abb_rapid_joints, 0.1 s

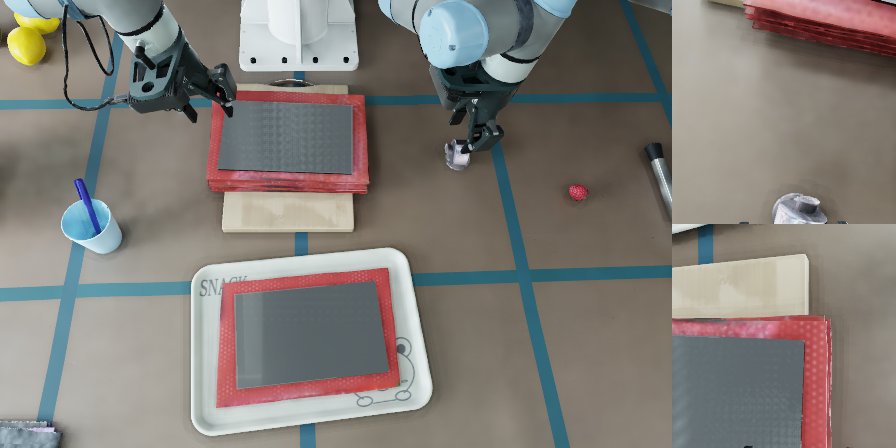R joints 26 -74 116 -75 110 78, 322 -154 115, 2 27 -96, -5 -96 -27, 66. L joints -34 -129 -98 91 -246 192, 367 288 101, 1 -7 -100, -99 -16 0, 61. Camera 850 2 799, -41 7 -91, 6 100 5
T_ROB_R: MoveAbsJ [25.9,-74.1,116.1,-75.3,110.4,78.4], vmax, fine, tool0;
T_ROB_R: g_MoveTo 65.5;
T_ROB_L: MoveAbsJ [-33.9,-128.5,-97.9,90.8,-246.5,192.4], vmax, fine, tool0;
T_ROB_L: g_MoveTo 60.6;

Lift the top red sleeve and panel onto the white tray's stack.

T_ROB_R: g_MoveTo 65.0;
T_ROB_L: MoveAbsJ [-33.1,-128.1,-98.9,84.6,-245.0,175.5], vmax, fine, tool0;
T_ROB_L: g_MoveTo 60.0;
